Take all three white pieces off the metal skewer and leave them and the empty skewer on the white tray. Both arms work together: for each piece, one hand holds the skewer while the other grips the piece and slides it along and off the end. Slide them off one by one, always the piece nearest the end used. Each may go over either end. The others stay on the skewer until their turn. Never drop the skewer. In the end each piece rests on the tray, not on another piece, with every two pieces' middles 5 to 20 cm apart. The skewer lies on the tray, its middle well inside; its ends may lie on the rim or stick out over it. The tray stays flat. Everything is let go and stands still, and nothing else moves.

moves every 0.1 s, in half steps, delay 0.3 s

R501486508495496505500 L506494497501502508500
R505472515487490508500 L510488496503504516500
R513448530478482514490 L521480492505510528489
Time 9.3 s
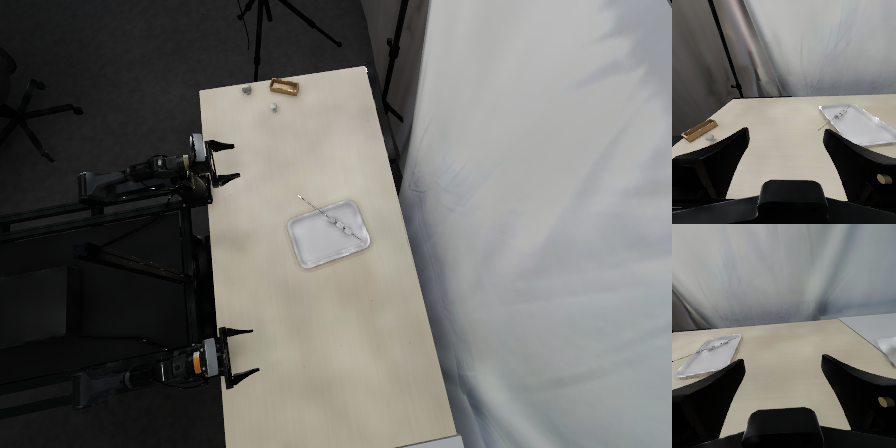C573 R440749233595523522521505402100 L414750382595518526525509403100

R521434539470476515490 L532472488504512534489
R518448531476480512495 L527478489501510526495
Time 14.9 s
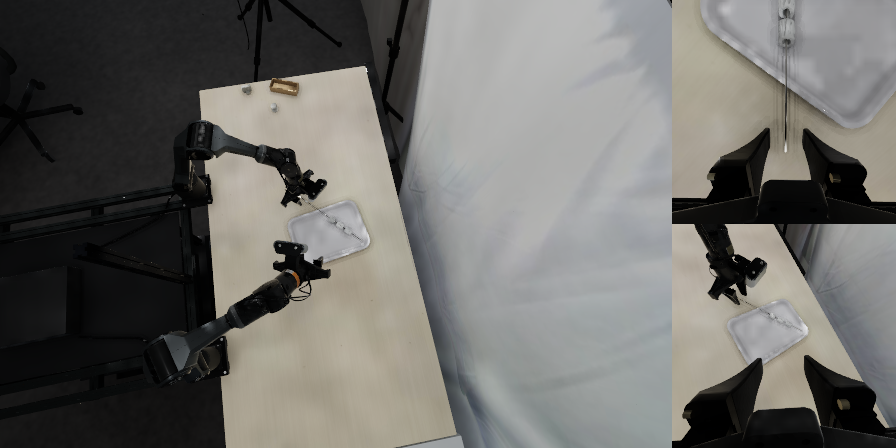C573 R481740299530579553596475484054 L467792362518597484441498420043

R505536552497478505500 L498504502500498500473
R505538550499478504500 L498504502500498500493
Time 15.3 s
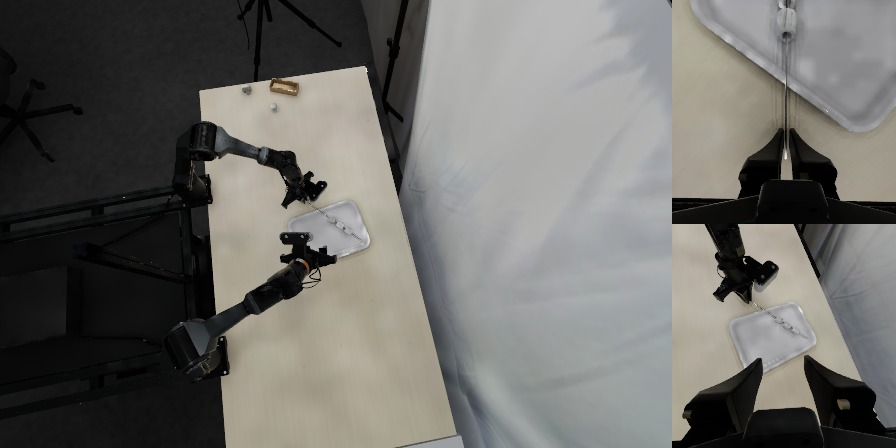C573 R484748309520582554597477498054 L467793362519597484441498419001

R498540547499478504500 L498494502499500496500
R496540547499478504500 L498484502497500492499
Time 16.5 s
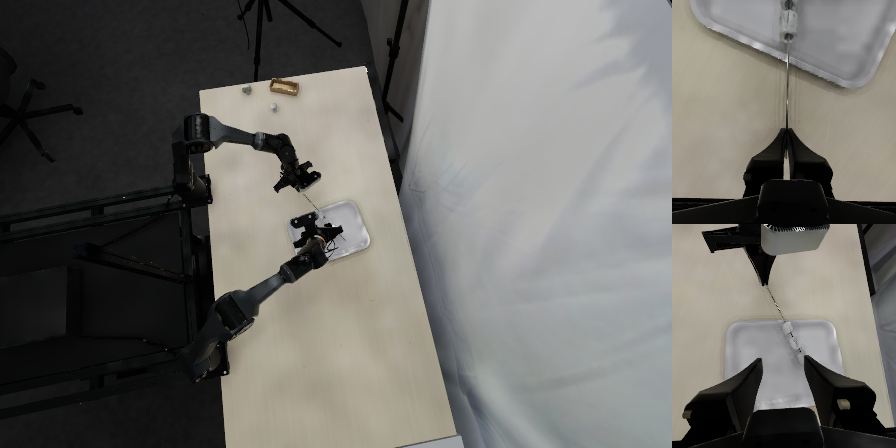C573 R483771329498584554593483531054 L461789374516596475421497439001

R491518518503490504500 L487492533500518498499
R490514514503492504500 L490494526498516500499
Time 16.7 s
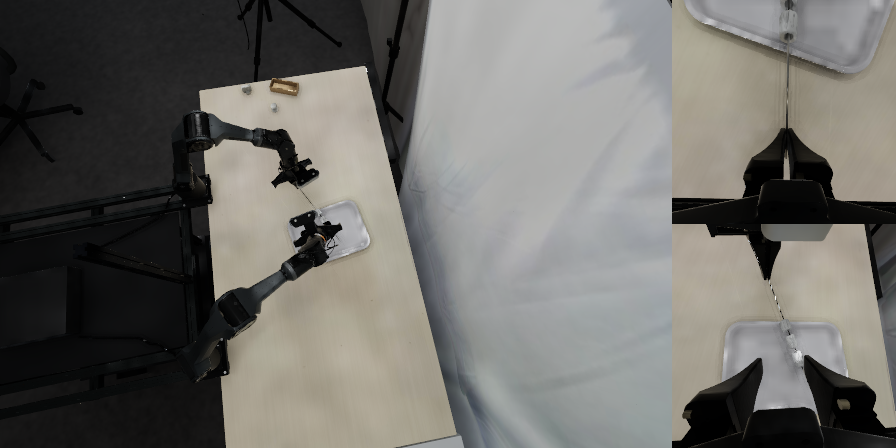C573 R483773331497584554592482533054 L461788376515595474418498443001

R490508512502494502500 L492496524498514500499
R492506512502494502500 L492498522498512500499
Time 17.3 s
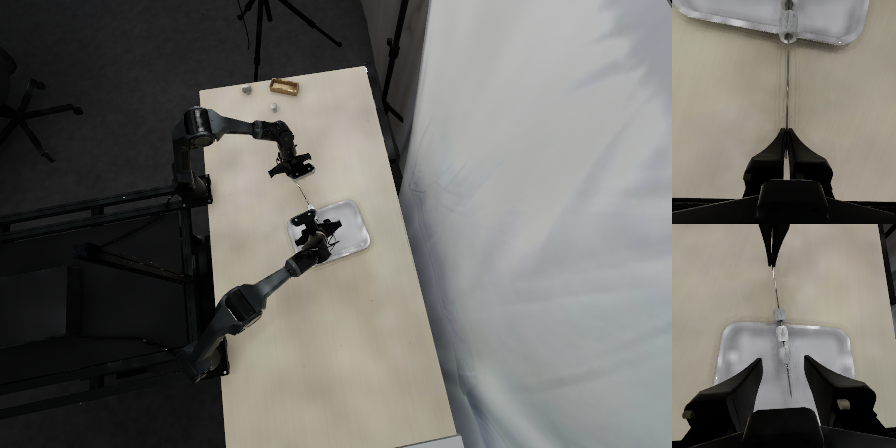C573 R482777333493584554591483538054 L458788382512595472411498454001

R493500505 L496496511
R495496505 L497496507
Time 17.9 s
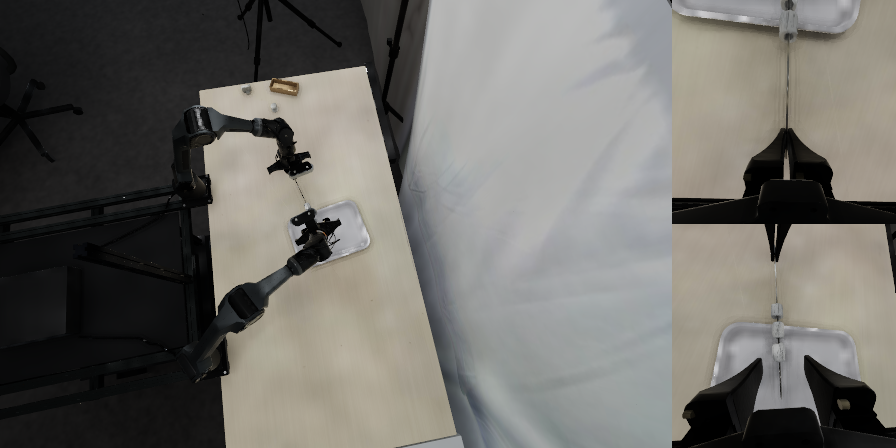C573 R481779334491584554590484540054 L457788384512595471409499458001

R496496501
hold
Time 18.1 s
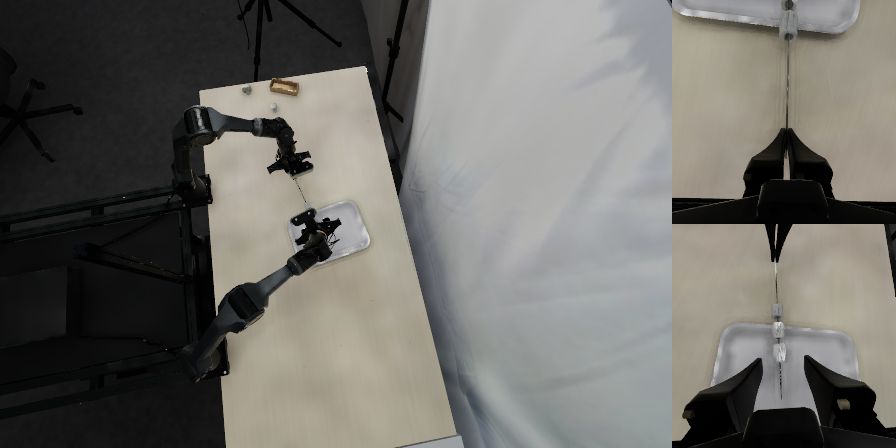C573 R481779335491584554590484540054 L457788384512595471409498458001

hold
hold
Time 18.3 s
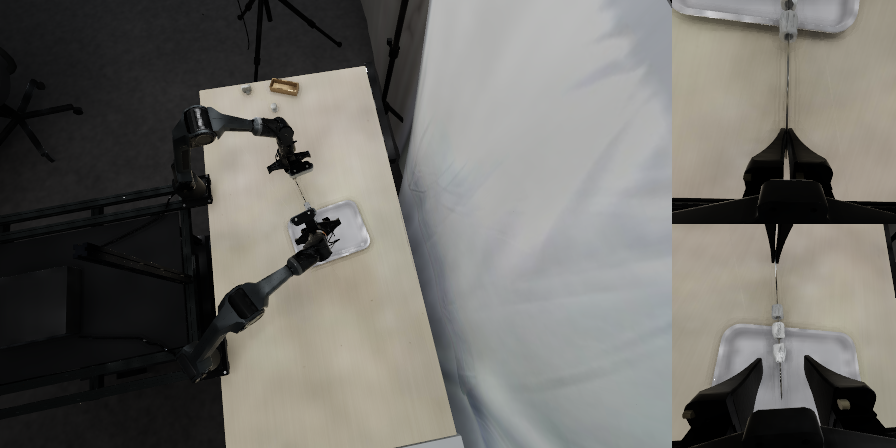C573 R481779335490583554590484541054 L457788384511595471409498458001

R494524513500500498492
R486548527500500498493
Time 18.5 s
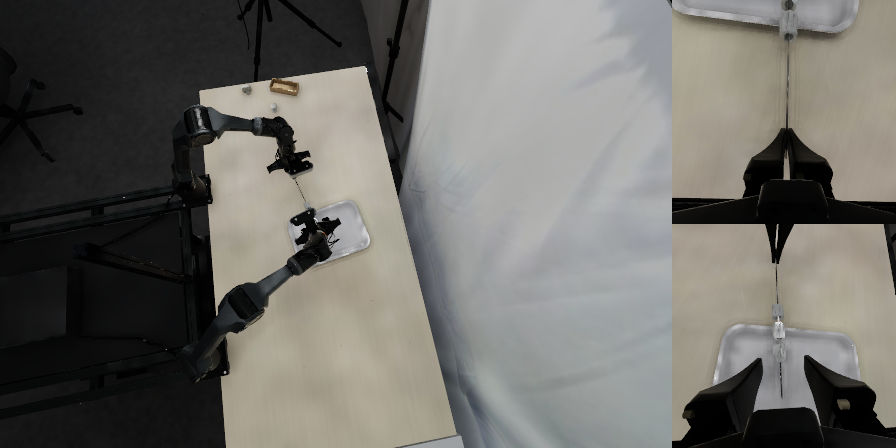C573 R481779335490583554590484541054 L457788384511595471409498458001

R486560527500498500495
R493564519
R498542511
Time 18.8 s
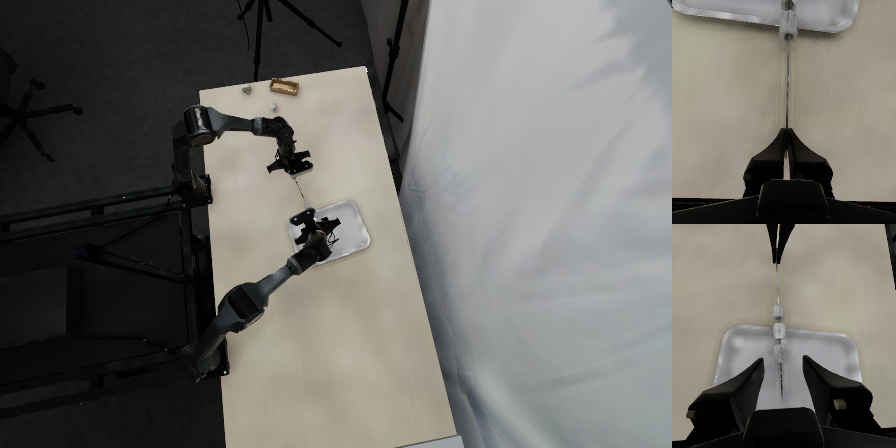C573 R479782337490583554589484542046 L457788385511595471409498458001

R503518508
R503506506500504498465
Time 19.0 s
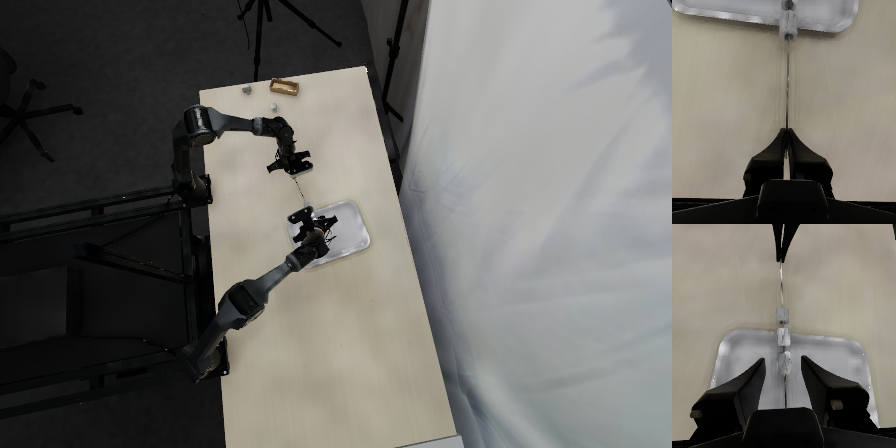C573 R477786339488583554589485543045 L457788385511595471409498458001

R505504505500504498465
R507504503500504498480
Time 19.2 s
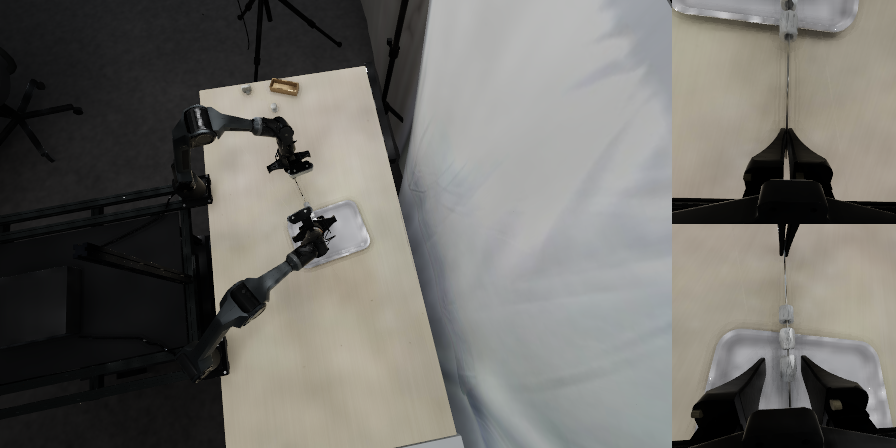C573 R477787339488583554589485543038 L457788385511595471409498458001

R504504501500502498490
R506504501500502498490
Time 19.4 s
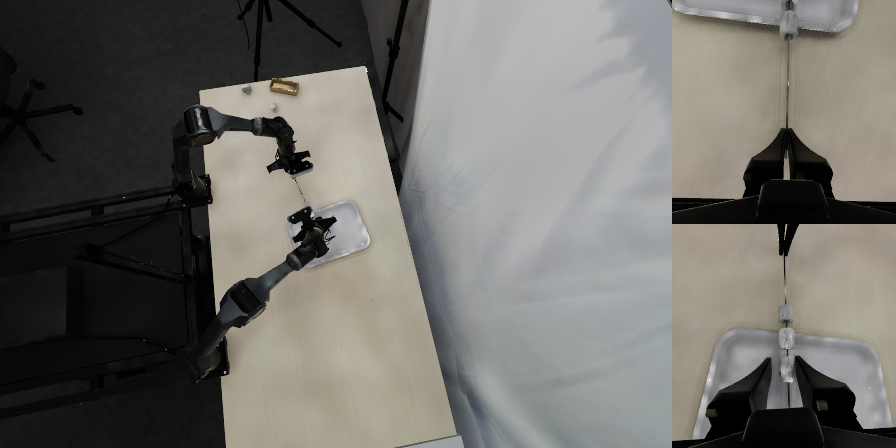C573 R477787339489583554589484543021 L457788385511595471408498460001

R506504499500502498490
R513502483
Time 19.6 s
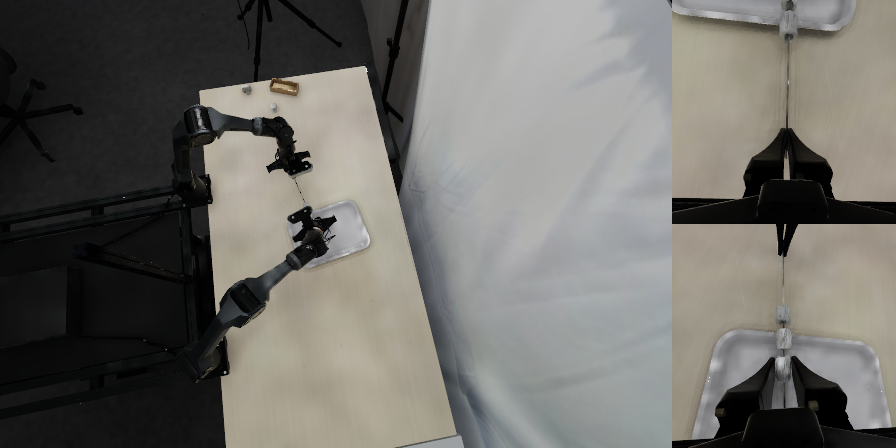C573 R477787340489583554589484543021 L457788385511595471409498460001

R519498468
R527498445
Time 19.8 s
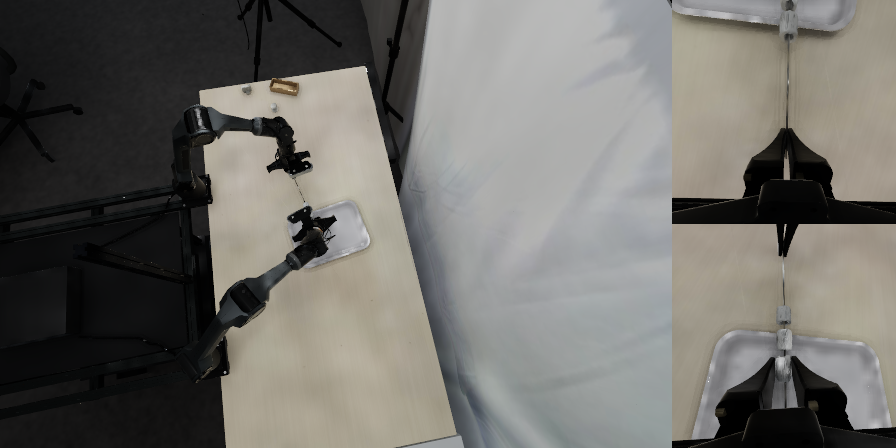C573 R477787340489583554589484543020 L457788385511595471409498459001

R538498424
R530496440
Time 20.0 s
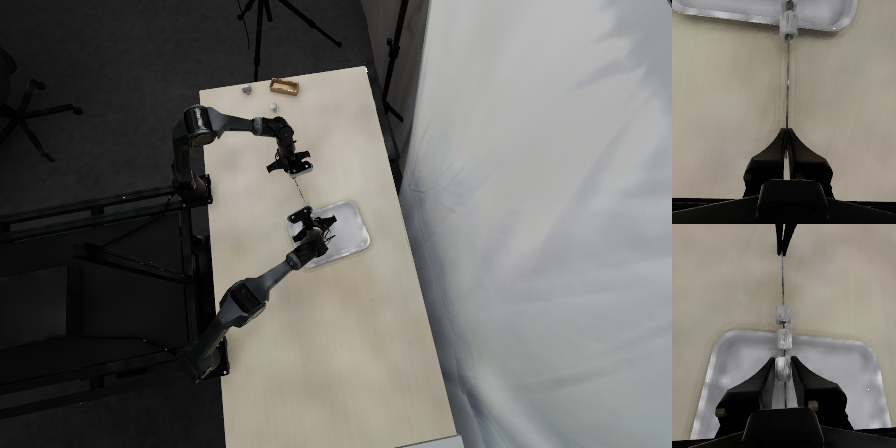C573 R478788339490583554589484542020 L457788385511595471409498459001

R530494438
R531492434
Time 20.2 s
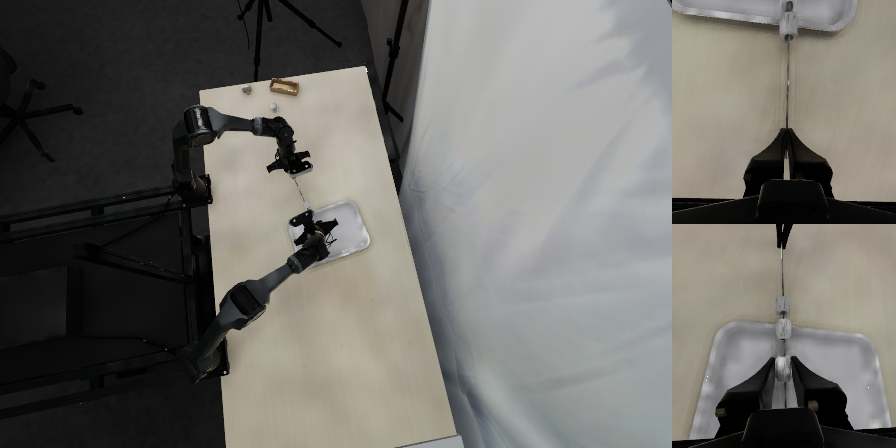C573 R480788333490584554589484542020 L457788385511595471409498459001

R525492447
R525492443
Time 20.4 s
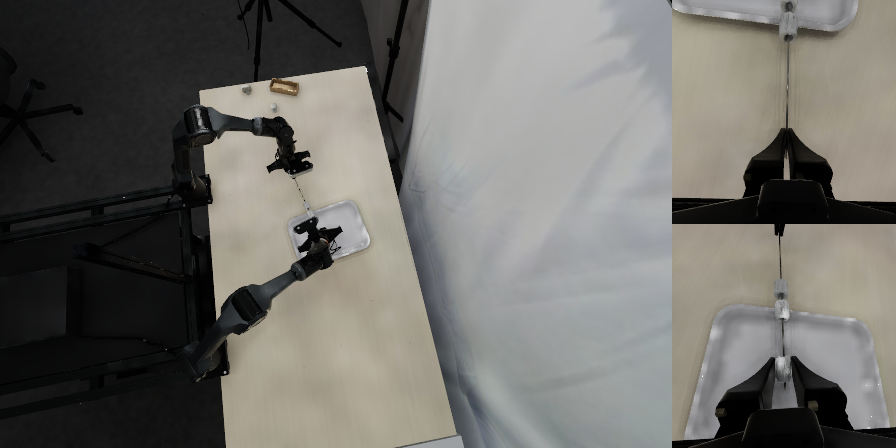C573 R483788329490584554589484542020 L457788385511595471409498459001

R524492437
R523494468501502504490
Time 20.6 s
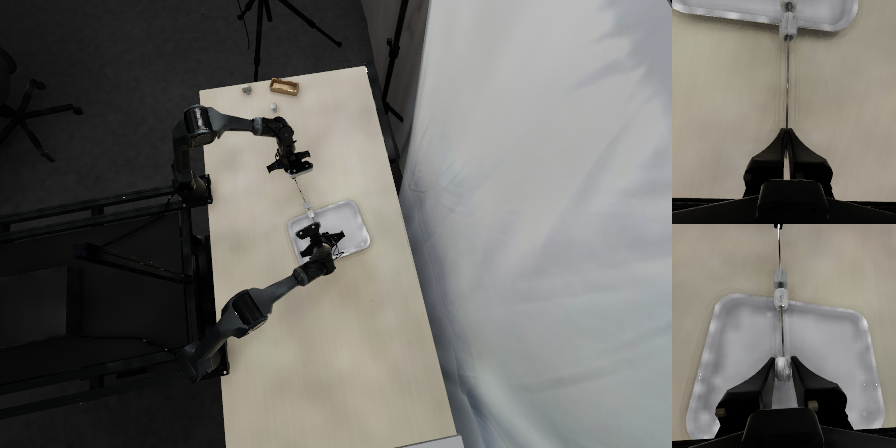C573 R486788323491584554589483541020 L457788385511595471409498459001

R523496502503506506490
R519498539504518511490
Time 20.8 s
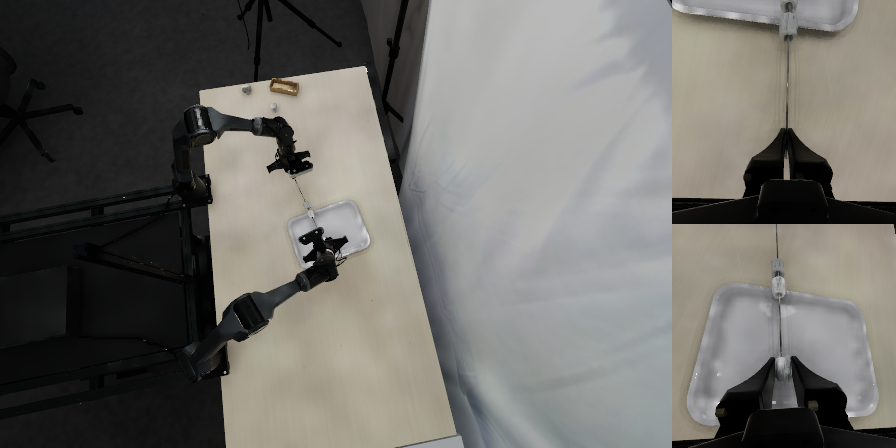C573 R488788319491584554589483541020 L457788385511595471409498459001

R514504558505526517490
R508508568508532521490
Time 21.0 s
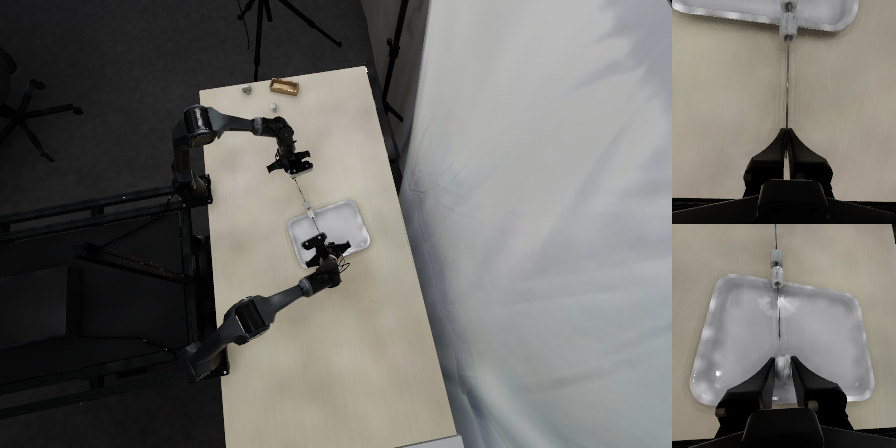C573 R492787318493583555591483538020 L457788385511595471409498459001

R505510566508532521490
R504506546507524515490
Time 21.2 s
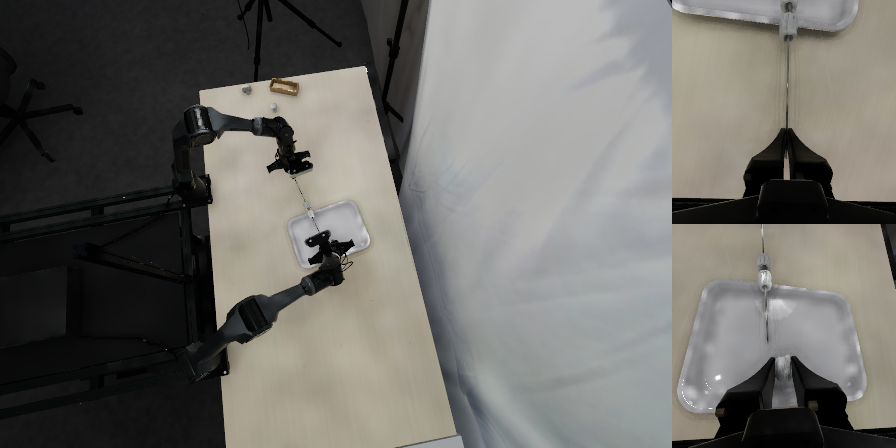C573 R493788322494582556593485533020 L457788385511595471409498459001

R507506541506522513490
R509506539506520511490
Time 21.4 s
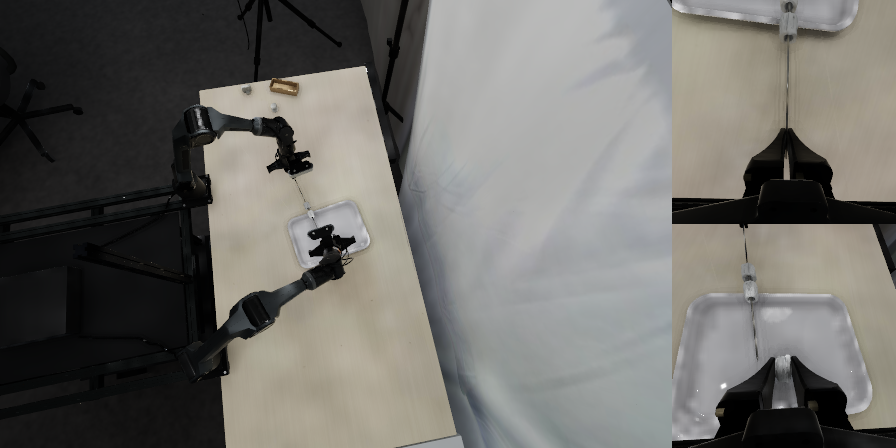C573 R493789327493581558596490525020 L457788385511595471409498459001

R513506538506522509490
R509506531503518508490
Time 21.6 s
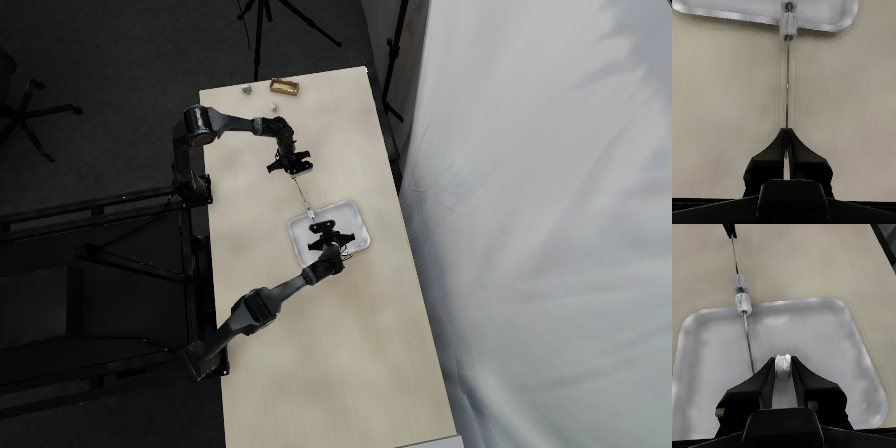C573 R493790332494580559598495518020 L457788385511595471409498459001

R508506525505516507490
R506508521505514507490
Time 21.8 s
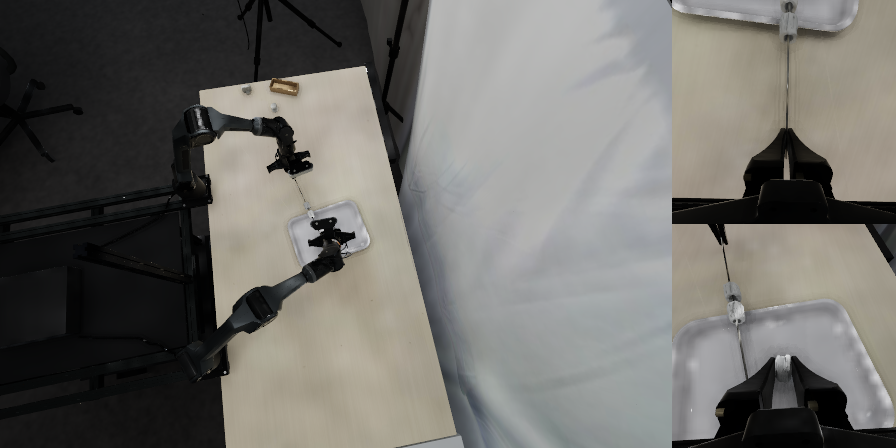C573 R494791334495580560599497513020 L457788385511595471409498459001

R507510517503514506490
R507510517505514505490
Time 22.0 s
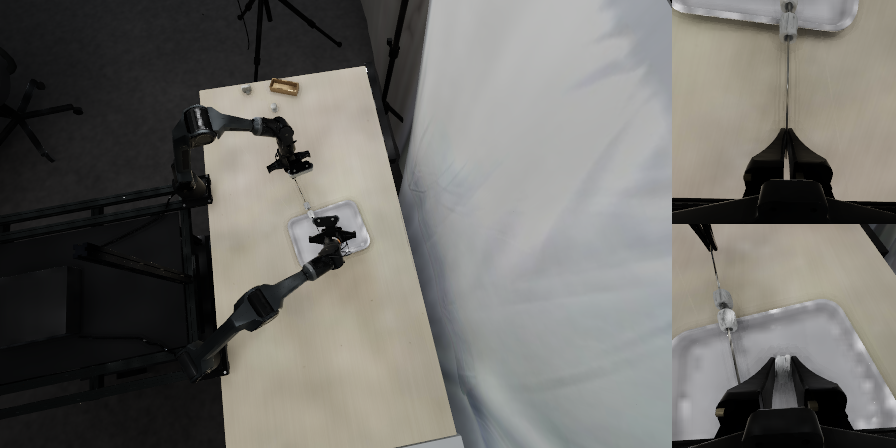C573 R494792336496579561600499509020 L457788385511595471409498459001

R507506515505512503490
R506504513504508501490
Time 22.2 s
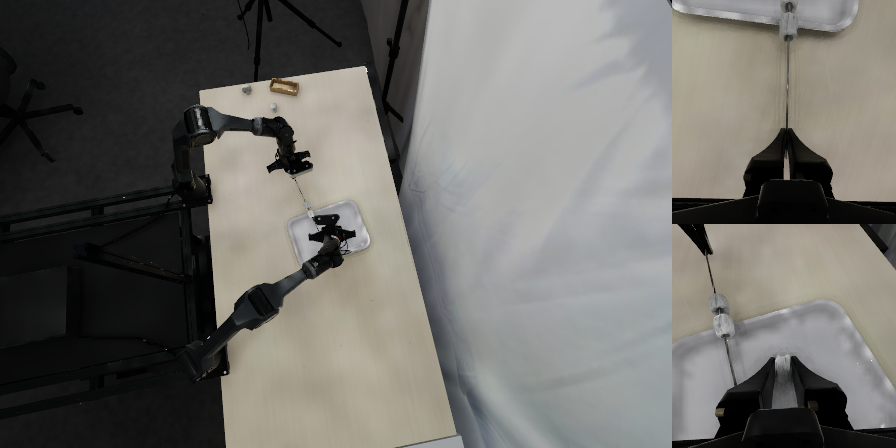C573 R494793337496579561600501505020 L457788385511595471409498459001

R506506511
R505504507502502502524
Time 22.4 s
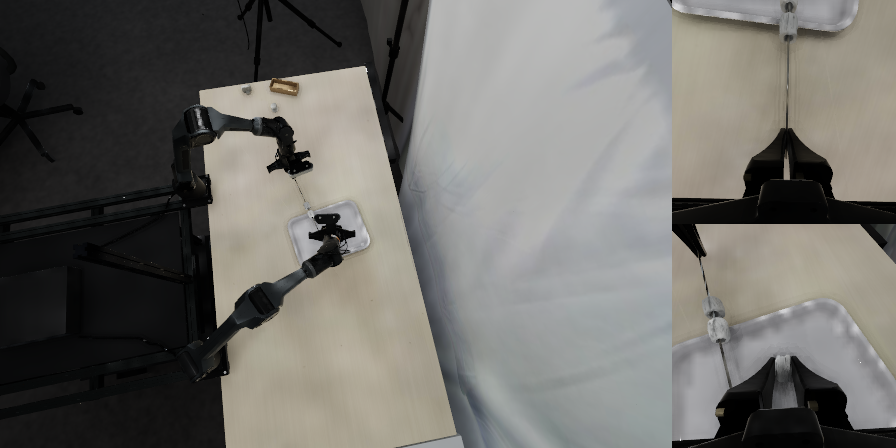C573 R494794338497578562600502502020 L457788385511595471409498459001

R503500506502500502524
R501498504500500502515
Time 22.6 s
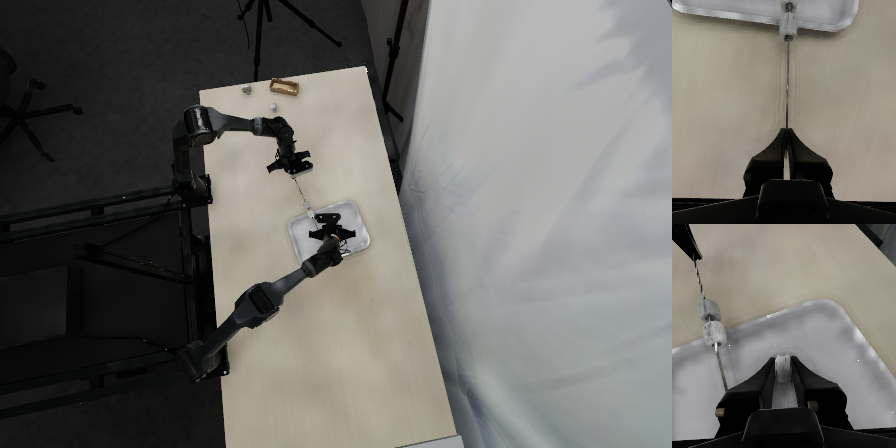C573 R495794339498578562600502500024 L457788385511595471409498459001

hold
hold
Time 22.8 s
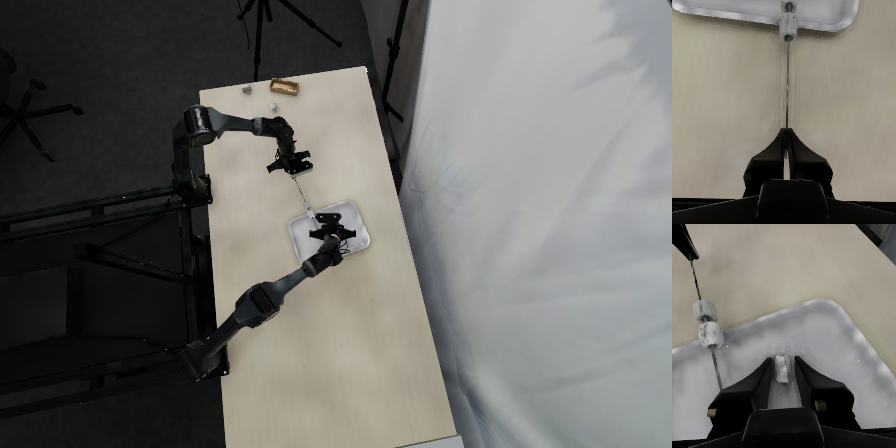C573 R495794339499578563600502500042 L457788385511595471409498460001

hold
hold
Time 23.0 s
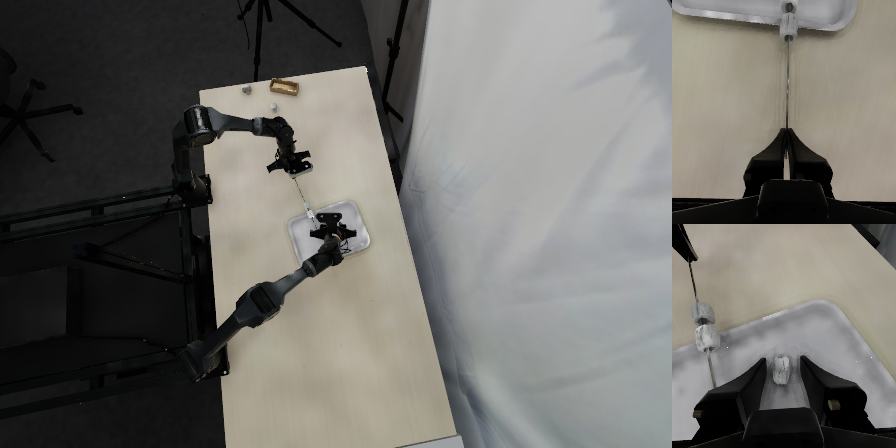C573 R495794340499578563600502499043 L457788385511595471409498460001

hold
hold
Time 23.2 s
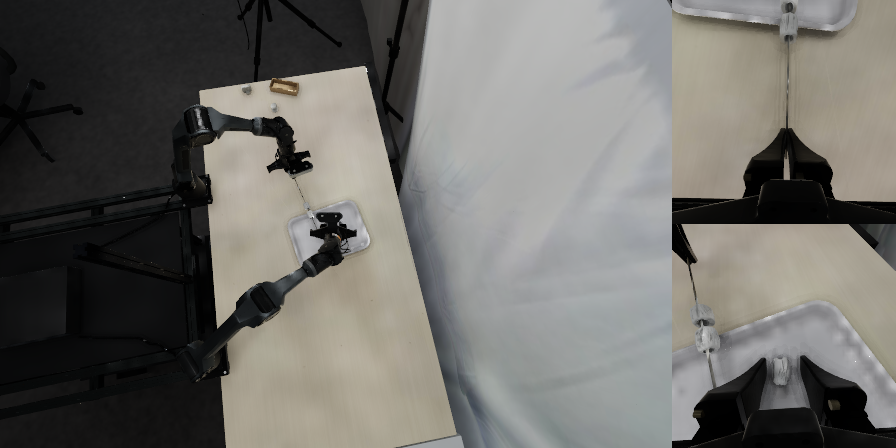C573 R495794340499578563600502499043 L457788385511595471409498459001

hold
hold
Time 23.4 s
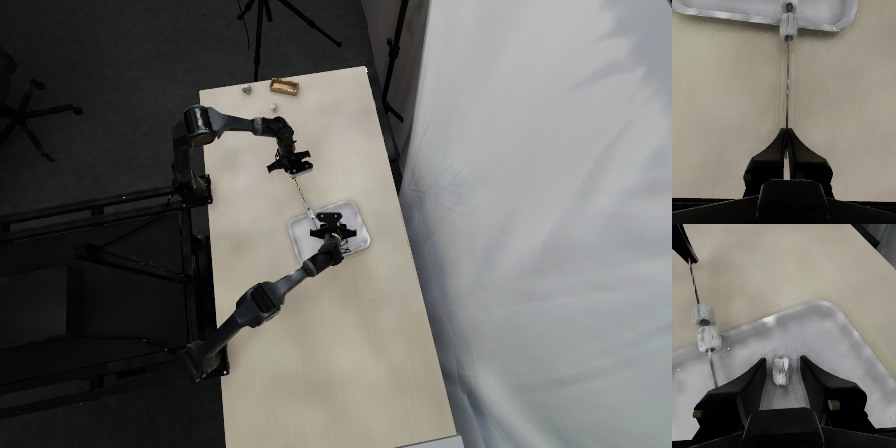C573 R495794340498578563600502500043 L457788385511595471409498459001

R500480500500498498500
R498458500
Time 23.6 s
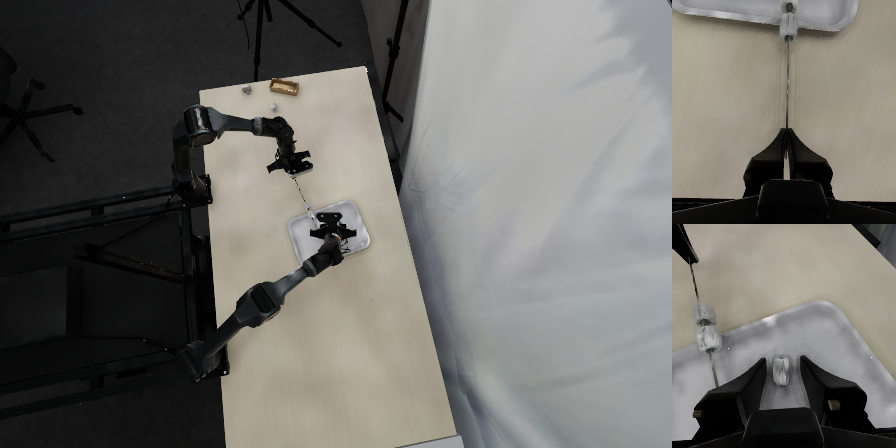C573 R495794340498578563600502500043 L457788385511595471409498459001

R488430502499486492500
R479406506497474484500
R462400513494464479500
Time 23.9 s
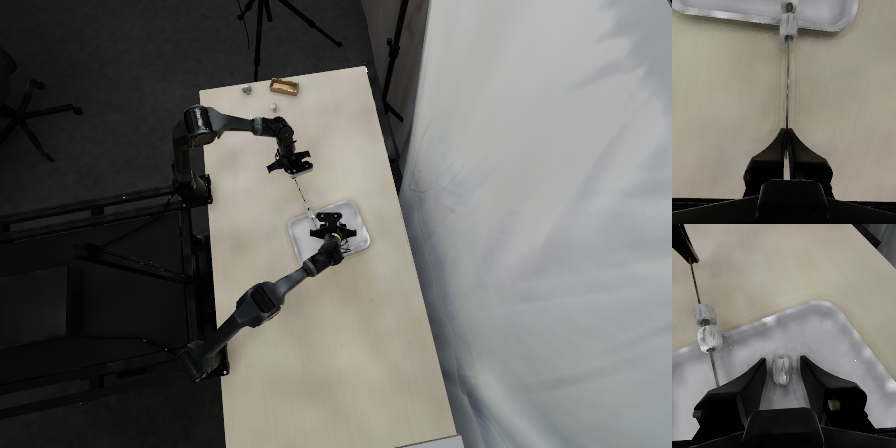C573 R495793339498578562600503500043 L457788385511595471409498459001

R444408516494460477500
R427442523494460477500
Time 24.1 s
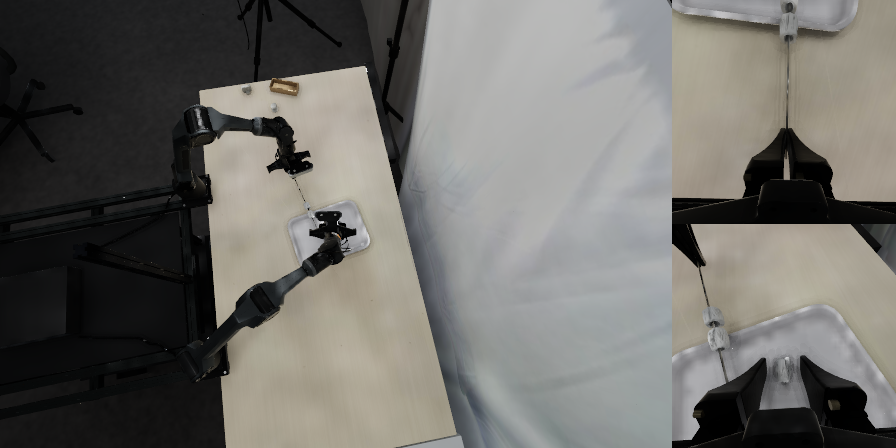C573 R494788339496579561600501505043 L457788385511595471409498459001

R420470528494460479500
R441492520495472485500
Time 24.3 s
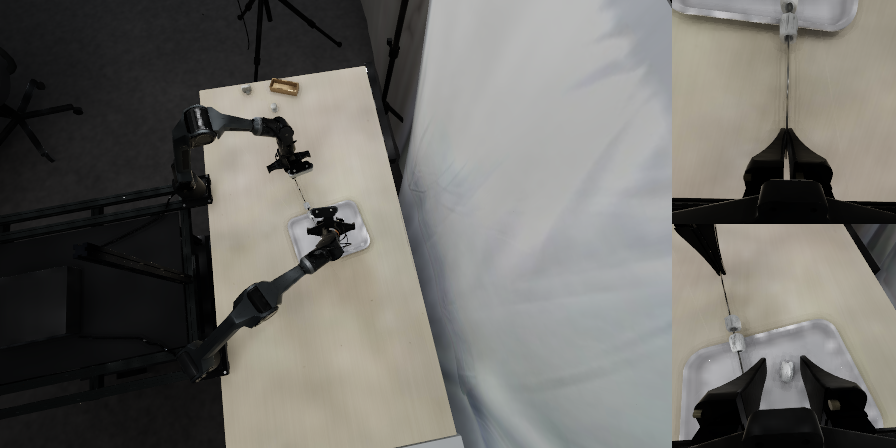C573 R490780341494580559599495516043 L457788385511595471409498459001

R459518519496478487500
R473530517498484488500
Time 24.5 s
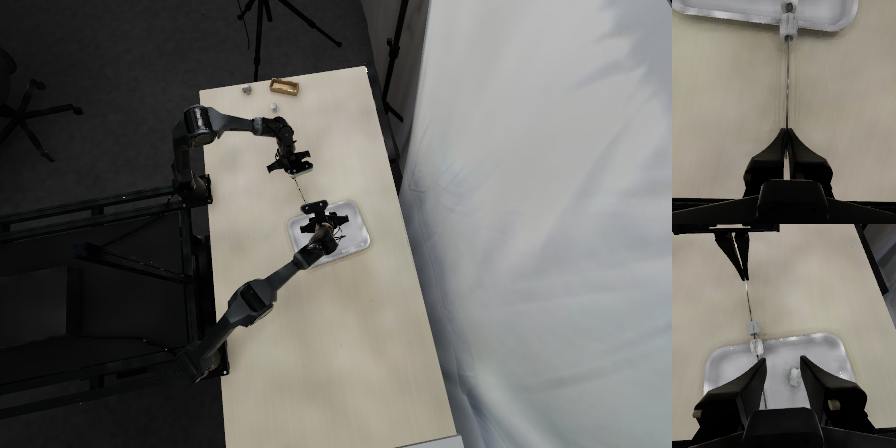C573 R481776344491582556595490530043 L457788385511595471409498459001

R480532516500486488500
R484528513500490490500
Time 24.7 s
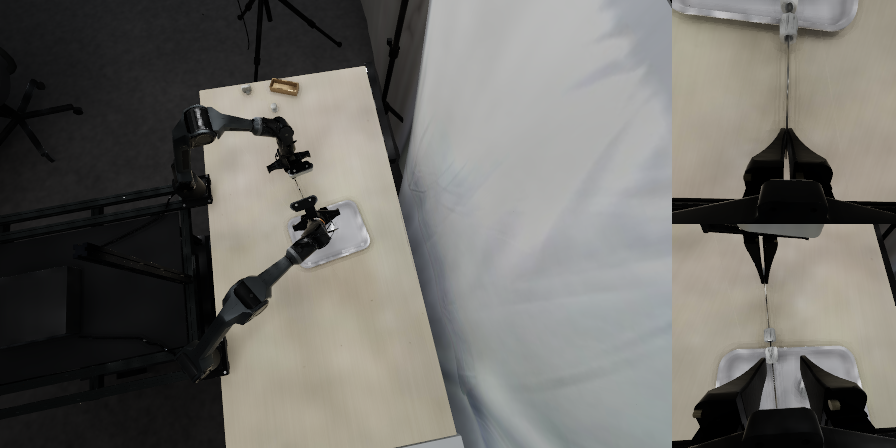C573 R478777345489583555593489536043 L457788385511595471409498459001

R492528510501494494500
R497526507
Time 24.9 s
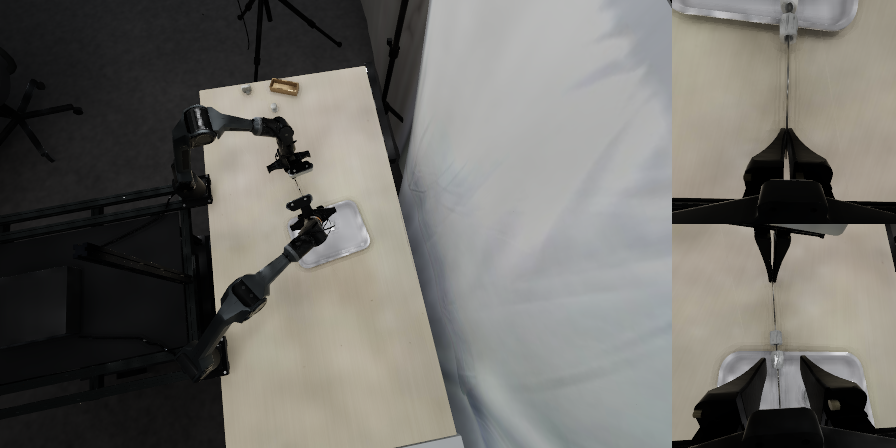C573 R476780347489583554591486539043 L457788385511595471409498459001

R501524504
R499526504
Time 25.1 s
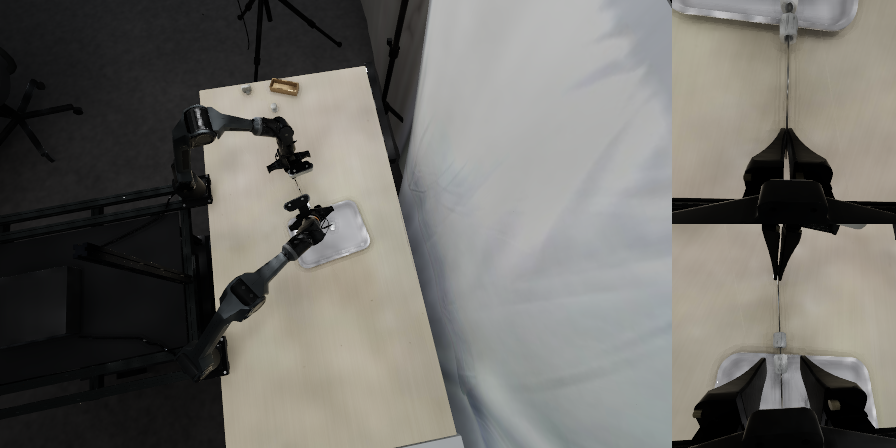C573 R474782348489584554590485542043 L457788385511595471409498459001

R499526504
R497524507
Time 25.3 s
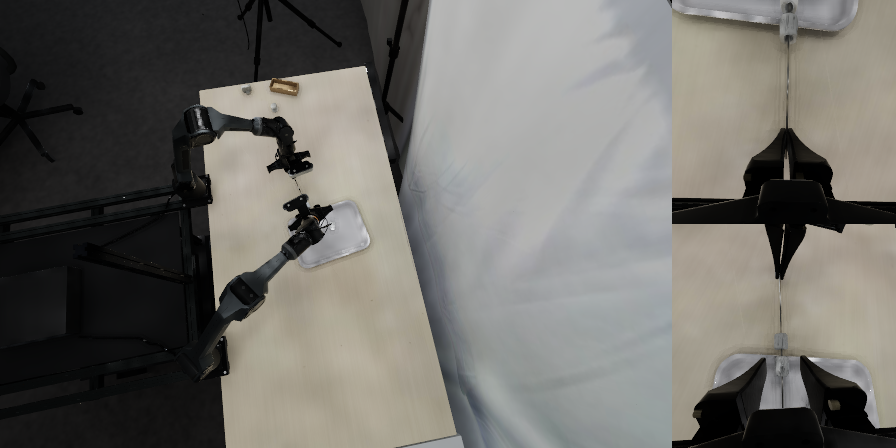C573 R474783348490584554589484542043 L457788385511595471409498459001

R497524507
R497520505
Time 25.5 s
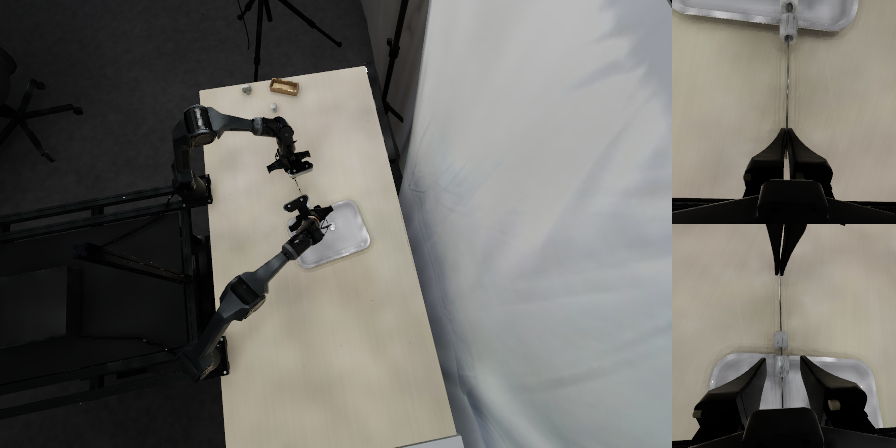C573 R475785348490584553589484542043 L457788385511595471409498459001

R498516502
R498510502
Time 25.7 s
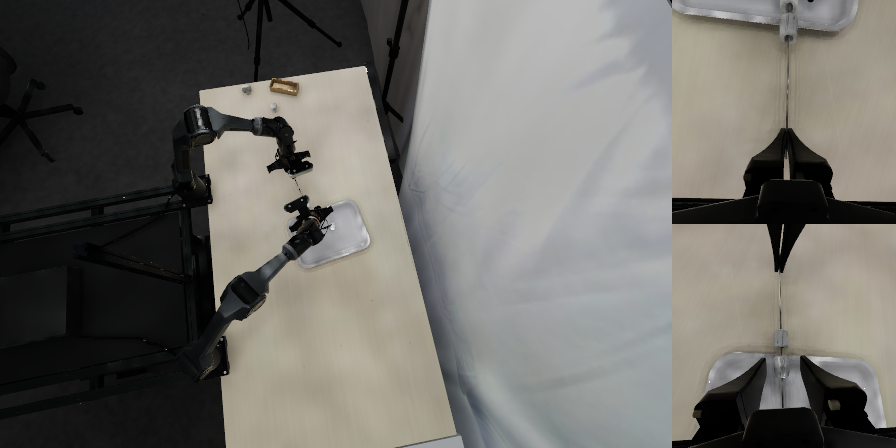C573 R475786348490584553589484542043 L457788385511595471409498459001

R498506502
R498506502
